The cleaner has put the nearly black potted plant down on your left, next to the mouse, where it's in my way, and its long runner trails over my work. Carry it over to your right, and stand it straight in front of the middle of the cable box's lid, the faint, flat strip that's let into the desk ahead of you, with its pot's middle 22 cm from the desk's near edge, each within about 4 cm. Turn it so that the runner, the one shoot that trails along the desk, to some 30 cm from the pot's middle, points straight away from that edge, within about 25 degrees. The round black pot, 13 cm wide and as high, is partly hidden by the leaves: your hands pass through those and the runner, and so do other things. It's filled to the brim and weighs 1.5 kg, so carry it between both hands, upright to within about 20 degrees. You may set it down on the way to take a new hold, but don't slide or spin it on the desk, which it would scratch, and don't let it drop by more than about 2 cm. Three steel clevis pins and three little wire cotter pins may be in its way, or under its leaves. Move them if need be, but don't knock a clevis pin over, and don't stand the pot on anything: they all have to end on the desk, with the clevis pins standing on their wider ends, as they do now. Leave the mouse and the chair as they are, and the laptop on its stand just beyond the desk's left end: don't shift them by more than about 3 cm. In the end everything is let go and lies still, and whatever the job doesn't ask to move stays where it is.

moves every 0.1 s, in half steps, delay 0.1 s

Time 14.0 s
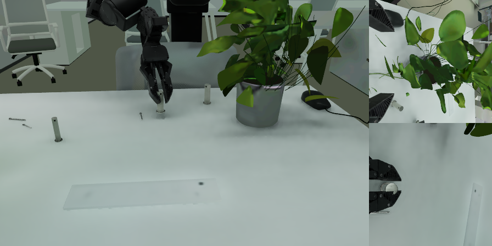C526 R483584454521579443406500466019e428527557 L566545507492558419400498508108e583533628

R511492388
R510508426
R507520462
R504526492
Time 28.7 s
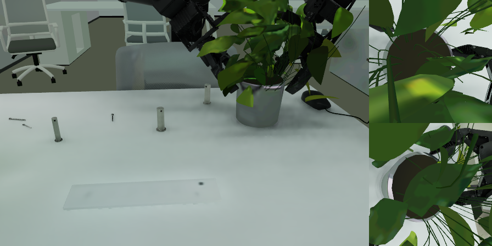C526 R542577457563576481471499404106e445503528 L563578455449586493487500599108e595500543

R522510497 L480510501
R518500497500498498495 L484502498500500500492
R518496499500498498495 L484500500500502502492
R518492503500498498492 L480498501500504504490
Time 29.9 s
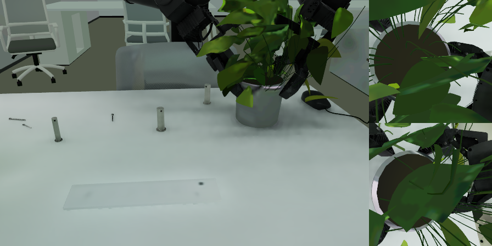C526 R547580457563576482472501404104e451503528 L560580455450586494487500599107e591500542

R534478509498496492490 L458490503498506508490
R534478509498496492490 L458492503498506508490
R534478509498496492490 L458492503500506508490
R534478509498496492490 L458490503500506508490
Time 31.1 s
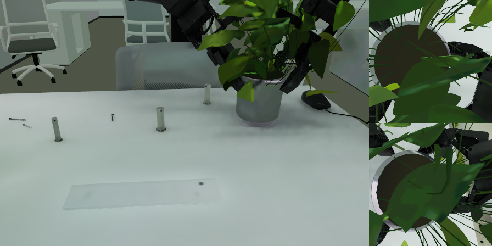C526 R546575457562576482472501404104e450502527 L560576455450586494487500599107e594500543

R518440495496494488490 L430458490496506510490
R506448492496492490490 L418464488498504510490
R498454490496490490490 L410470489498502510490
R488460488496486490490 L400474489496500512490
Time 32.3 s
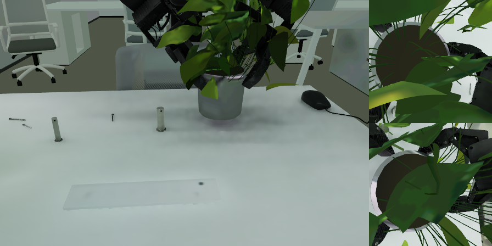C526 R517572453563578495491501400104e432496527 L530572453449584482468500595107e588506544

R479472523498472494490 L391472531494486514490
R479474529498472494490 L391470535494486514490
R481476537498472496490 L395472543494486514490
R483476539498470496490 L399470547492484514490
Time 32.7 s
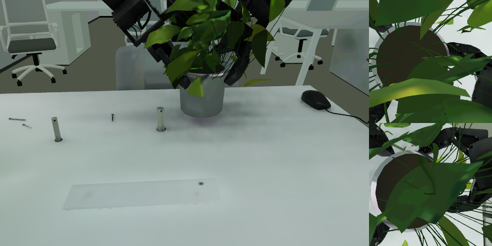C526 R504572456561579505507501400104e426494528 L517572459450582473453500588107e584514549

R487476546498468496490 L405468553492484514490
R486478552498468496490 L408468557492482514490
R490480556496468496490 L412470561492482516490
R492482562498468496490 L416470562492482516490e448550560
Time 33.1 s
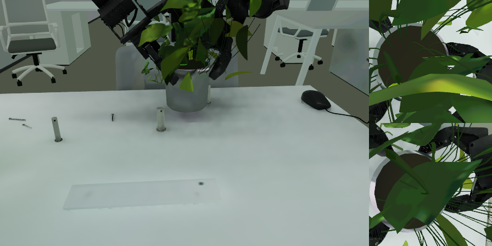C526 R494572464557581515525501403104e420492529 L506572468453580461438502578107e576525558

R509484544498478494490 L437470540494492512490e471526533
R513484544498480494490 L443470538494492512490
R509484552498476496490 L441470548492486512490
R506488560500474496490 L438472554492486514490
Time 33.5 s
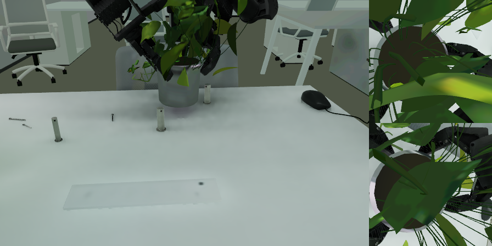C526 R488572472552582522537500407104e415491532 L499572478457578454428502569106e568532568

R510488556498476496490 L443472548494488514490
R515494548498480494490 L451478537494490512490e469516545
R517500542500482494490 L455482531494492512490e481512539
R523506533500488494490 L463486519494496512490
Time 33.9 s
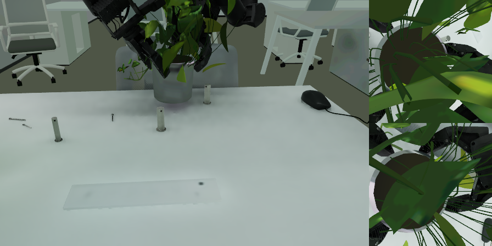C526 R484572479548583526547501412104e411490534 L495572486461576448421501561106e561537579

R525508525500490494490 L464490509494500510490
R527512517500492492490 L468492501494502508490
R528512513500494492490 L468492495494504508490
R530506513502496494490 L470488495496504508490e516498492
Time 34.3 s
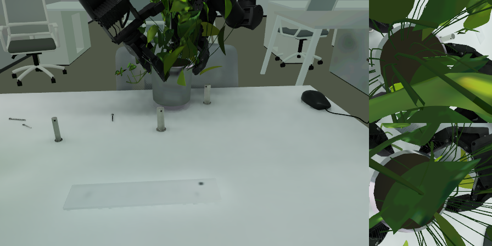C526 R483576482547584528551501414104e411492534 L494576489462575446419501558106e560538584

R530502513502494494490 L472484497496504510490e520496487
R532500511500494492490 L476480493494504508490
R532500511500494492490 L474482495494504508490
R530496513500496494490 L472480495496504508490
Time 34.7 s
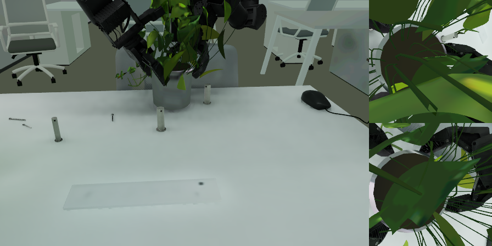C526 R483579482547584529551501414104e412493534 L494579490462575446419501558106e563538583

R528496515500496494490 L474480499498502508490
R527498517502494494490e506514504 L476484501498502506490e516496486
R527498517502494494490 L476486503498504506490e521494481
R529498517502496494490 L478486501498506506490
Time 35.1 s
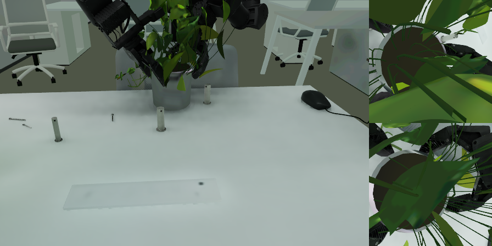C526 R483580482547584528551501414104e412494534 L493579490462575446418501558105e565538582

R529498517502494494490 L478486501498504506490
R527498517502494494490 L476486503498502506490
R527498517502494494490 L476486503498502506490
R529498517502494496490 L476486503498504506490
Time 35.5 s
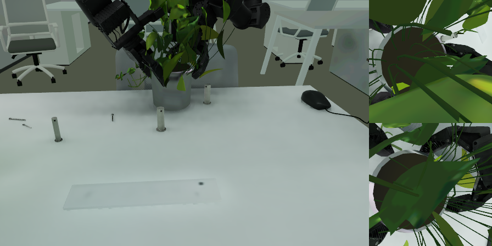C526 R483580482547584528551501414104e413495535 L493579489462575446419501558105e566538581

R529498517502496496490 L478486503498504506490
R529498517502496494490 L478486503498504506490
R529498517502494494490 L476486503500504506490
R529498517502494494490 L476486503500504506490
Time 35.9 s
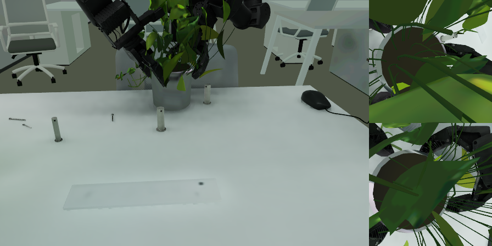C526 R483580482547584528550501414104e413495535 L493579489462575446419501558105e566538581

R527498517502494494490 L476484503498502506490
R520498511500496496506 L482490505500502506504
R512500506500498498500 L488496506502502504500
R504500500500500498514 L494502510502502502514
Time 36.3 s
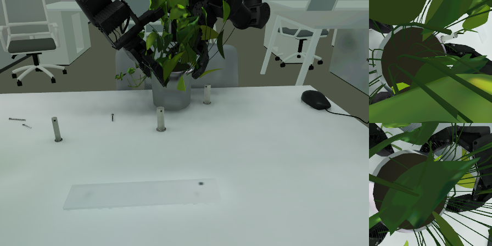C526 R483580482547584528551501414104e413495535 L493579489462575446419501558105e567538581

R496500494498502500500 L498506514e520496493
R486500488 L505506522e530496499
R478500485 L515504526
R476500487500504500500 L519500519502504498500
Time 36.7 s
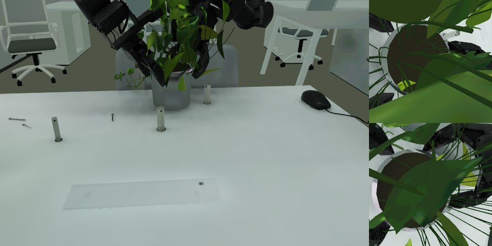C526 R481580481547584528550500414107e412494535 L494580492461575447419500559108e570537581

R482498491500508498500 L519500517502506498500
R488498500500518498500 L518498501502516498500e561478464
R492502510502526498500 L514500496502526498500e576464442
R497500520502534496500 L525498477498534494500
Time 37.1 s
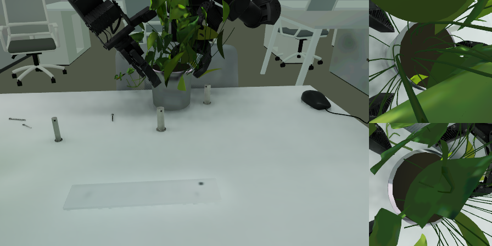C526 R478580479550584523541500409107e408494537 L495580496456576453425498567108e578534578

R495500524502542494500 L520500483502542494500
R495500530502544494500 L523500477500544492500
R497500530502544496500 L523498471500546492500
R501500530502544494500 L521500473500546492500
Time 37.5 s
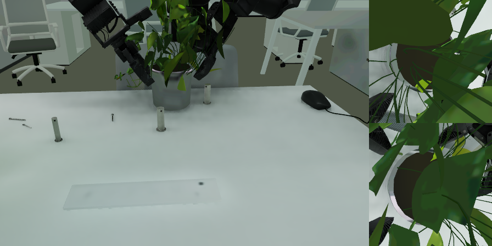C526 R477580483557582506511500401107e397491547 L498580493445578470450498586108e592522563

R503500530502544494500 L521500471498544492500
R503502532502546496500 L517502473500546492500
R507498530500546496500e473504547 L515504472500546492500
R509500530498544494500e479508543 L513502470498544492500
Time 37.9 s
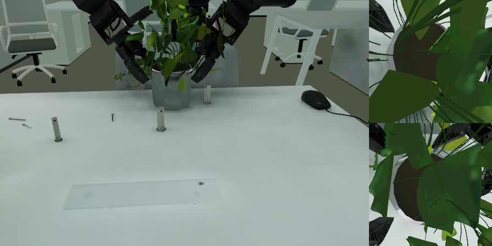C526 R477580487559580485476500403107e390490555 L500580489441580491482499598108e596509551

R511500530500544494500 L509502472498544492500
R509504530500544496500 L505502472498544494500
R513500524498542496500 L503502472498544494500
R517502520500534496500 L499502478498536494500
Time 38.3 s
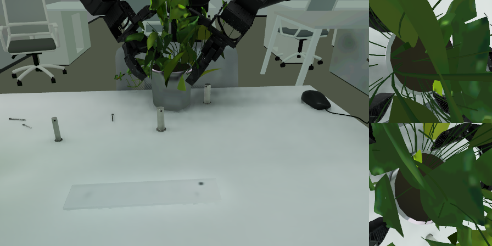C526 R479580491552577464444499417107e387492562 L501580485444582510517500599108e589502542

R520500511500528496500 L493502482498528496500
R520498503498518496500 L492502490500518496500
R518498501500510496500 L492502494500510498500
R518498491500506498500 L484500500
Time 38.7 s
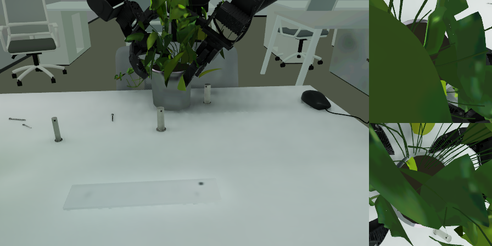C526 R481580492546576455430500428107e388495563 L499580482449584519535500594108e580500537

R522498485 L480500505
R516496486500500500494 L482500507500500500493
R512492486498500498494 L484500508500502500493
R514488488496500496491 L480496515502504502491
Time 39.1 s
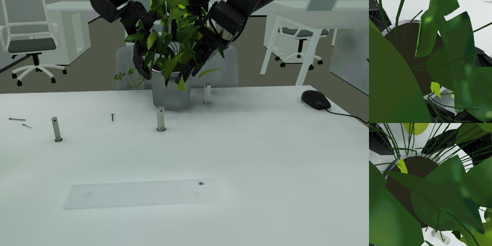C526 R484580491546576454429500429106e390497561 L497580482449584519536500593106e578500536

R520484489496500494493 L475496523502504504493
R524480491498500494492 L471494527504506506492
R528476489496498492492 L467494533506508506493
R526476489496498492492 L469494531506508506494
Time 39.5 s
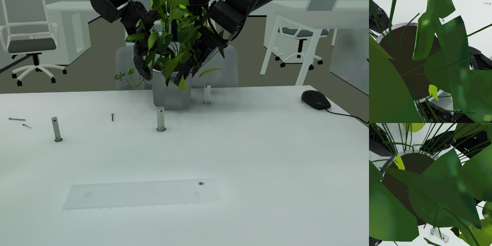C526 R484580490546576454429500430104e390497561 L496579482449584519536501593101e577499536

R524476487496500492490 L471496531506508506495
R522476487496500494490 L473496529504506506505
R522476487496500494490 L473496529504506506500
R522476487496498494490e504510504 L473496529504506506500
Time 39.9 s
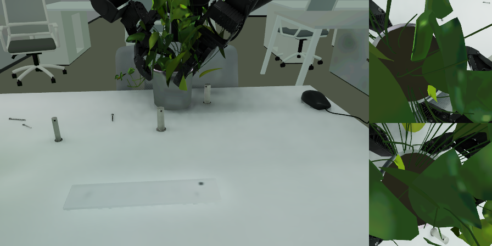C526 R485580490546576454429500429104e390498561 L496579482449584519536501593101e577500536

R522476487494498492490e504510504 L473496529504506506500
R522476487494500492490 L473496529504506506500
R522478487496500494490 L473496529506508506500
R522476487496500494490 L473496529506508504500
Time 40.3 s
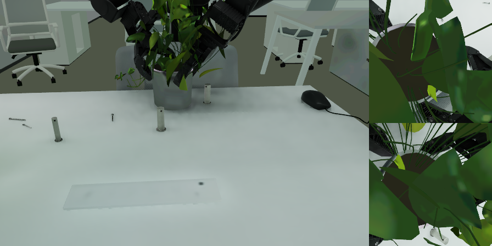C526 R485580490546576454429500429104e390498562 L496579482449584519536501593101e577500536

R522476487496500494490 L473496529504506504500
R522476487494500492490 L473496529504506504500
R522476487494500492490 L473496527504506506500
R522476487496500494490 L473496527504506506500
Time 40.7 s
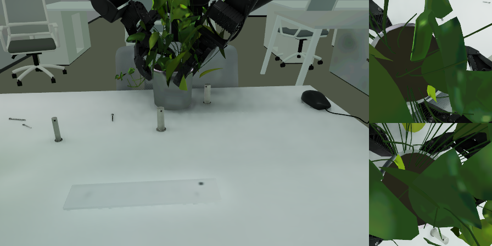C526 R485580490546576454429500429104e390498562 L496579482449584519536501593101e577500536

R522476487496498494490 L473494527504506506500
R522476487496498494490 L473494527504506506500
R522468483494500492490 L471488527504506506500
R523460479492500490490 L467480525504508508500
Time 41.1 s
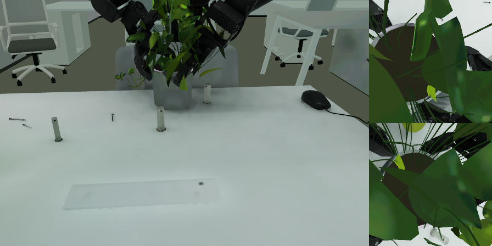C526 R485580490546576454429500429104e390498562 L496579482449584519536501593101e577500536

R523448477492500492490 L467468525504508508500
R523436475492500492490 L467456523502508508500
R523430473490498492490 L467450519502504508500
R523432473490496492490 L467452519502502508500
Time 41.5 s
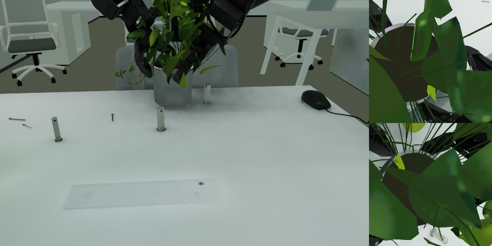C526 R485578491546577455429501429104e390497561 L496577483450584520537500593101e578499536

R523440473492490492490 L467458523502498510500
R523444473492488492490 L467462523502496510500
R523450475492482492490 L467468525502492510500
R523458477492478492490 L465474525502486512500
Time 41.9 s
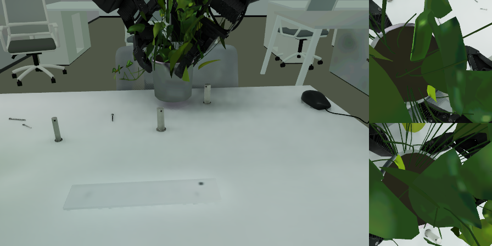C526 R485573490549577459435501424104e389494561 L496572483448584516530500595101e583498537

R525462479494474494490 L465476529502482512500
R528466483496470494490 L465478529502478512500
R527464481496464494490 L463474527502474514500
R530466485496462494490 L463474527502472514500
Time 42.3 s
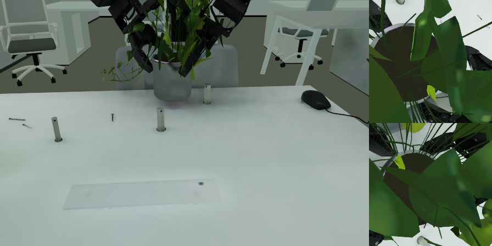C526 R484572489555578470451501413104e388492559 L496572484444583506510500599101e589500541

R534468487496462494490 L463472525500472514500
R536470489496460494490 L465472523498472514500
R536472489496458494490 L465470519498472514500
R536474493496458494490 L463470519498470514500
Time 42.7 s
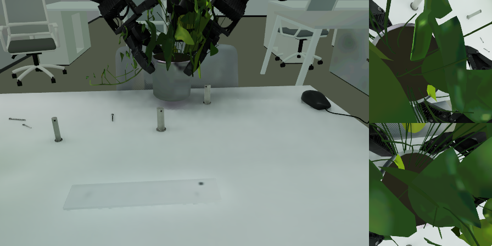C526 R483572488559580486475501403104e390490555 L496572486442581490484500599102e592507547

R536476495498460494490 L462470517498470514500
R536478497498460494490 L462468513496468514500
R536478495498458494490e531516471 L462466509494468514500
R536480497498458496490e535518469 L462466509496468514500
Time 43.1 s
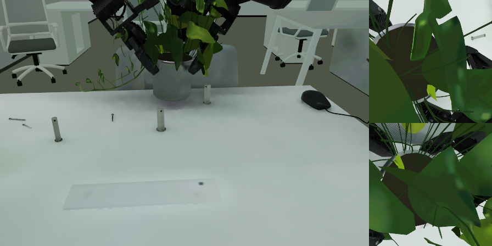C526 R483572486559581502502501400103e394491550 L496572487445579474458501591102e590516554

R536482499498460494490 L464466507496468514500
R534482499498460494490 L464466503494466516500
R532484499498462496490 L464466503494468516500
R534488501498464496490 L466468501494470514500
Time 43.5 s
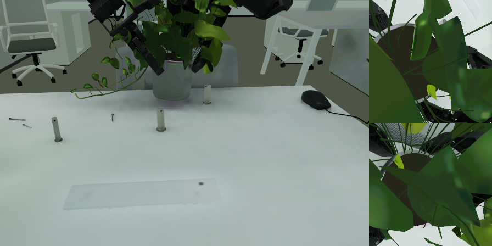C526 R483572485555582517528501404103e400493544 L495572489452577459436501577102e581528564

R534488501498468496490 L468468499494474512500e459526533
R532490503500472496490 L470468499494478512500e471516523
R530496503500478494490 L470474497494484512500
R528502505500482494490 L470482497496488512500
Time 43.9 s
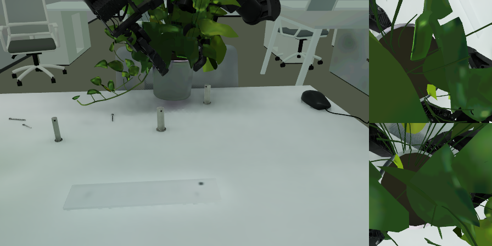C526 R483572483549583526545501411103e407494539 L494572489460576449423502563102e574533572

R528508505500486494490 L470486497496492512500
R528512505498490496490 L472488493494496512500e514496496
R528514507498492496490 L472492495494500510500e526490487
R528512509500494494490 L472490495496502508500
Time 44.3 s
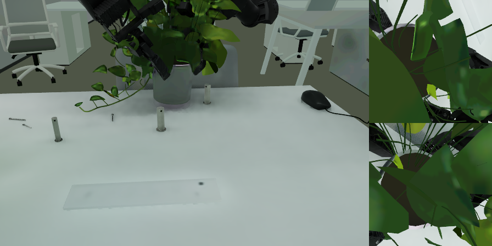C526 R484575483547584528551501414103e411496537 L494576489462575446418501558102e573535575

R528508511502496494490 L470484495496502508500
R528506511500496494490 L472484497496502508500
R528504511500496494504 L474482497496502510500e518490483
R528504511500496494500 L474482497498502510500e519488481
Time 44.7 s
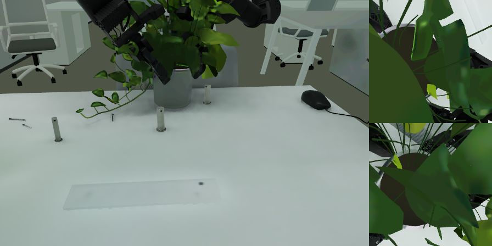C526 R483578482547584528551501414103e412497536 L494578489463575445418501558102e575534574

R528500511502496494490 L474482497498504508490
R528500515502494494490 L478486503498504506490
R527502517502494494490 L480488507500504506504
R527502519502494494490 L480490507
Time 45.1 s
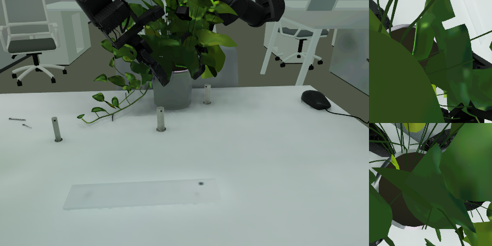C526 R483579482547584528550501414103e413497536 L493579488462574445418501558102e578533572

R527500517502494494490 L480490507500502504490
R527500517502494494490 L482488507
R527498517502496496490 L482488507500502506504e504496492
R527498517502496496490 L482488507500504506500e506496492
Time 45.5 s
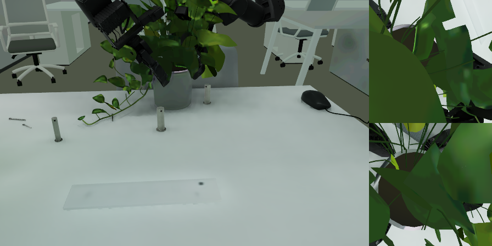C526 R483580482547584528551501414103e413498536 L493579489462574445418501558102e578533572

R527498517500496494490 L480490505500504506490
R526498515500494494490 L480490505
R526498515502494494490 L480488505500502504504
R527498517502494494490 L480488505
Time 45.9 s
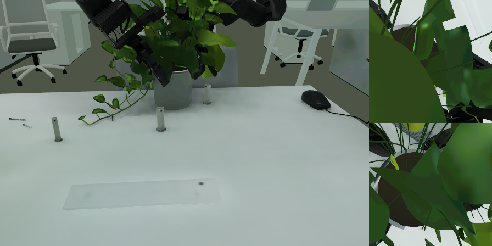C526 R483580482547584528550501414103e413498536 L494579489462574445418501558102e579532572

R527498517502496496490 L480488505500502506490
R526498515502496496490 L480488505500504506490
R518498509500496496507 L484494506502502504507
R512500504500498498500 L490500508
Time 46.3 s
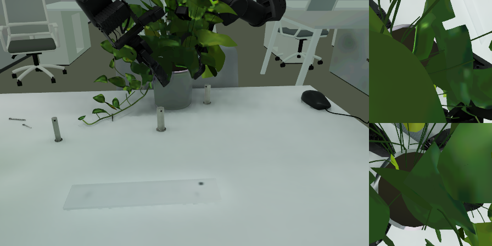C526 R483580482547584528550501414103e413498536 L494579489462575445418501558102e579532572

R504500498498500498514 L494504512502502502514
R496500492498502500500 L500508516504502500500
R486500488 L507508526504502500505
R476500485 L515504528e526498511
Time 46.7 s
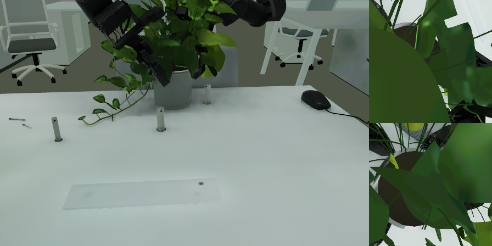C526 R483580482547584528550500414106e413498536 L493579490461575446419500558106e580532572

R476500487500504500500 L519502521500504498500e534492505
R482498489500508498500 L518500515500508498500
R486498498500518498500 L512498506502518498500
R490500508502526498500 L512500496502526498500
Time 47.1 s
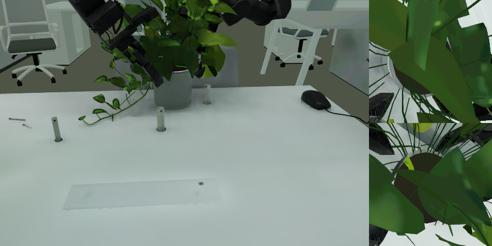C526 R479580480548584526548500412108e412497536 L496580494460576448421499561108e584531573

R495500520502534496500 L518498483500536496500
R495500524502542494500 L521500481500542494500
R495502530502544494500 L523498475500544492500
R497502532502544496500 L523500475500544492500
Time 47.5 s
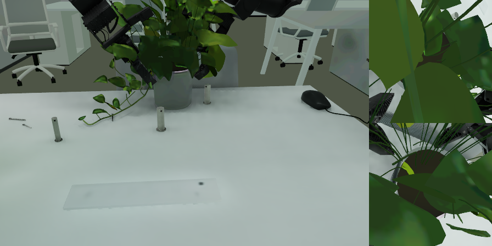C526 R477580481556582511519500402108e400495546 L498580494447577465443498582108e594520562

R501500532502544496500 L521500473500546492500
R501500530500544494500 L519502473500546492500
R503500530500544494500 L517500471500544492500
R503502532502546496500 L517502473500544492500
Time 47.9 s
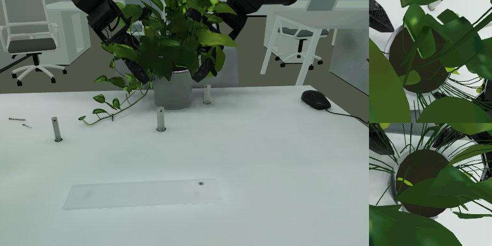C526 R477580486560580490485499401108e391494555 L500580490441579485474499597108e598507551

R509500530500546496500e481508543 L509500472498546494500
R511500528500544494500e485514540 L509502472498546494500
R513500528500544494500 L507504472498544492500
R511502526498542496500 L503504472498542492500
